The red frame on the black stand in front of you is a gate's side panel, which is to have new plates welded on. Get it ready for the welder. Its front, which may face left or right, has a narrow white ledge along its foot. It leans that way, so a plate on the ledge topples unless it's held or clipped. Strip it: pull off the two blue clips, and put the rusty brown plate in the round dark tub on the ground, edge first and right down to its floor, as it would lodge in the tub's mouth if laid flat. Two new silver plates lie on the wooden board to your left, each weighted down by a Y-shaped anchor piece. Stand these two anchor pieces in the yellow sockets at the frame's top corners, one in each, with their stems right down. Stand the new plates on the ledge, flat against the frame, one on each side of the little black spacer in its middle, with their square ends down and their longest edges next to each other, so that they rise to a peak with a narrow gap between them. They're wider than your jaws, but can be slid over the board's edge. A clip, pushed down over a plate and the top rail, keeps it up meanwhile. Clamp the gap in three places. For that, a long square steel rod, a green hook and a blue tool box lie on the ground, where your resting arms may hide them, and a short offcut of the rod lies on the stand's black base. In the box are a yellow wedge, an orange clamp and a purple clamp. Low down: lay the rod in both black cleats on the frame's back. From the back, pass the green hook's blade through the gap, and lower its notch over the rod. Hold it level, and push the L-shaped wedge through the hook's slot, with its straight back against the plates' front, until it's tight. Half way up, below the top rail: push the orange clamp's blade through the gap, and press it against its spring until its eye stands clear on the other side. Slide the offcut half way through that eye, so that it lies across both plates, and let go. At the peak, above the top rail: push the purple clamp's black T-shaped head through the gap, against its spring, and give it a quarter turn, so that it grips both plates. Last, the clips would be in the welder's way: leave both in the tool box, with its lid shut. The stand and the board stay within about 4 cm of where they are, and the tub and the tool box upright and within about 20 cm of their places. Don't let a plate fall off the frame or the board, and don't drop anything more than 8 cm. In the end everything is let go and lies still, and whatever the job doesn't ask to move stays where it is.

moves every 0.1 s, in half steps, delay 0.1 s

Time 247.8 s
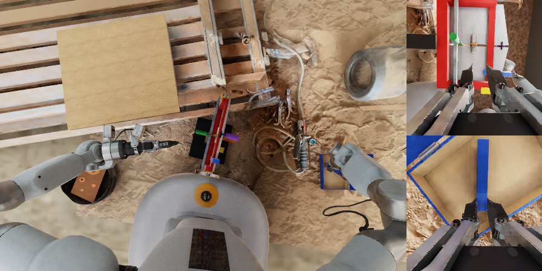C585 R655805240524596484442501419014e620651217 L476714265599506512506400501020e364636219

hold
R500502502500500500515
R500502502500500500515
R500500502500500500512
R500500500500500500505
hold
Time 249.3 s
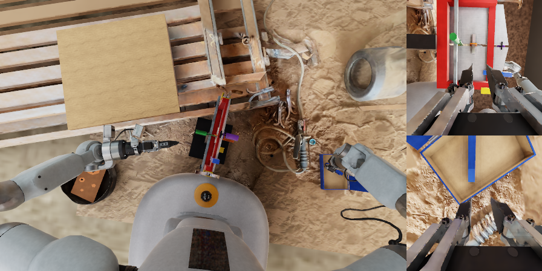C585 R640785243511599491444499417028e631631206 L476714265599506512506400501020e364636219

R400430503513494530500
R403430506513494530500
R403430506514494528500
R404428508514494528500
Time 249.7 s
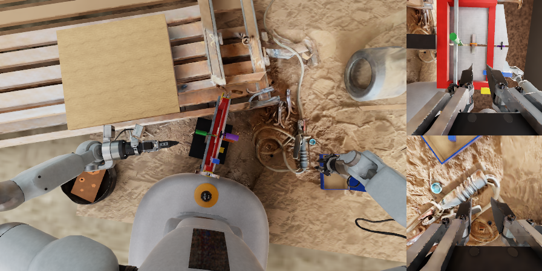C585 R621771243490600500448495415028e636621193 L476714265599506512506400501020e364636219

R403428506513492530500
R408428507514492528500
R408428507514494528500
R405428504512494528500
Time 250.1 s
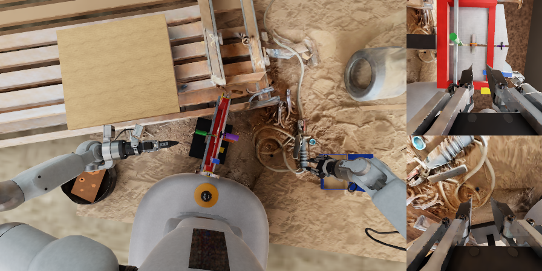C585 R602757244470595508454493412028e637616180 L476714265599506512506400501020e364636219

R407428505512494528500
R407428505514494528500
R409428505514496528500
R407428504512494528500
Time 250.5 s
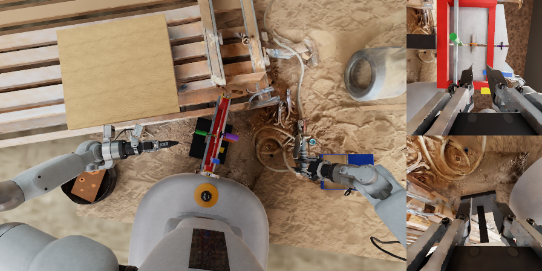C585 R583742245451586515458492409028e637614171 L476714265599506512506400501020e364636219

R409428505512494528500
R409428505514494528500
R411428503514494526500
R409428503512494528500
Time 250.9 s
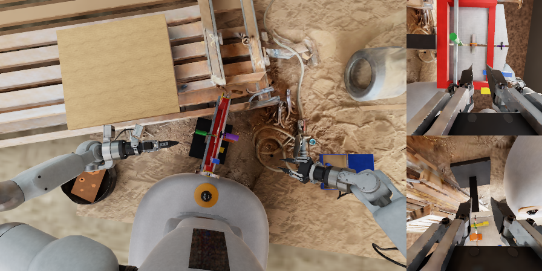C585 R565728246434572520464493407028e636613167 L476714265599506512506400501020e364636219

R407426504512494528500
R410430501514494526500
R408428501514494528500
R408430499512494528500
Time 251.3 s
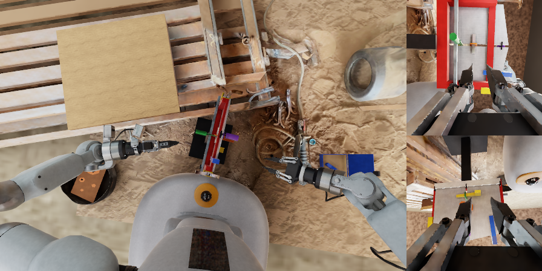C585 R546712247420555524468495405028e636613167 L476714265599506512506400501020e364636219

R407432497510492529500
R407430497510492529500
R409432497512494526500
R409432495512494526500
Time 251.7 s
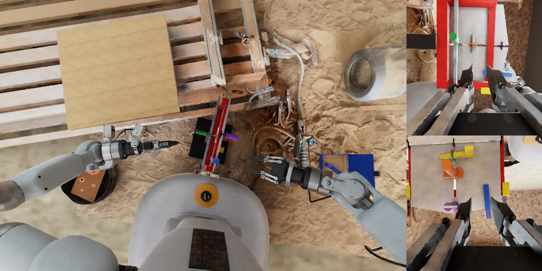C585 R528698248410535525473498404028e637615172 L476714265599506512506400501020e364636219

R407430495512492528500
R444460496506494517500e500524518
R482490494e499518494
hold
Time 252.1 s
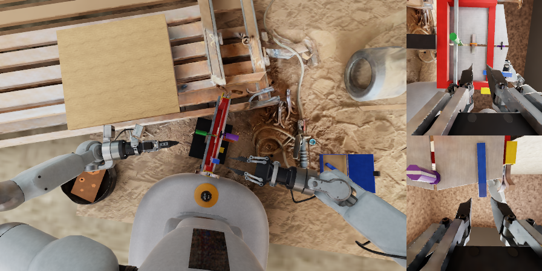C585 R516689248405522523477500403028e637617178 L476714265599506512506400501020e364636219

hold
hold
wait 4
R476508501
R452514504
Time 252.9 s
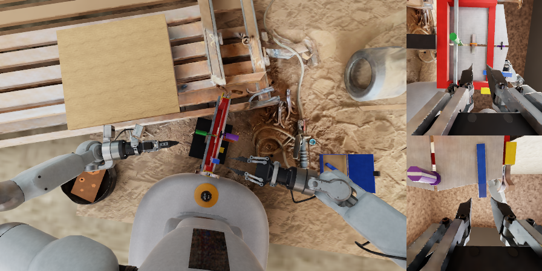C585 R515690249406523524476500403028e637619179 L476714265599506512506400501020e364636219

R447510501
R457508501
R472506502
R482504500
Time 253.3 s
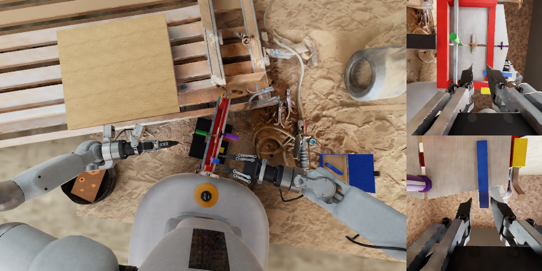C585 R507692249405523523476500403028e637623185 L476714265599506512506400501020e364636219

R492502500
R496502499
R498502498500502498472
R498502498500502500472
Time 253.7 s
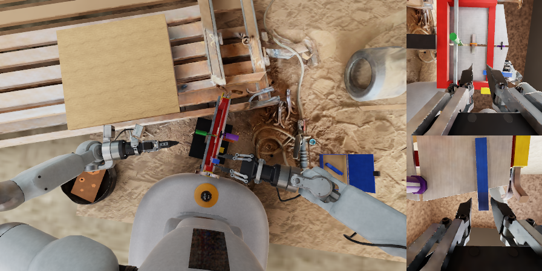C585 R506692250406523524476500403018e637624187 L476714265599506512506400501020e364636219

R497498497500500500482
R500500498500500500487
R500498500500500500487
R500498500500500500487
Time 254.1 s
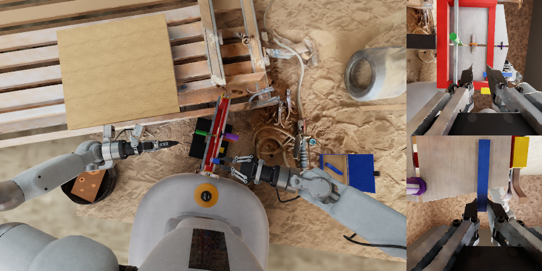C585 R505692249406523523476500403014e637623185 L476714265599506512506400501020e364636219

R500472500
R502446500
R502432502
R502430500
R502430500
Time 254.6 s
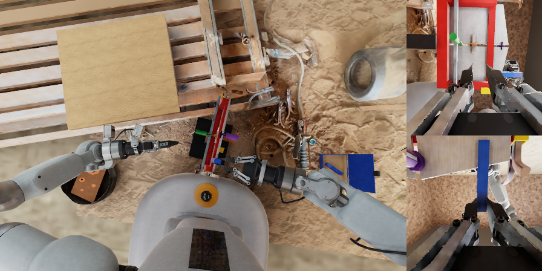C585 R506681249406524523476499403014e637619180 L476714265599506512506400501020e364636219

R502430500
R500458500
R498486500
hold
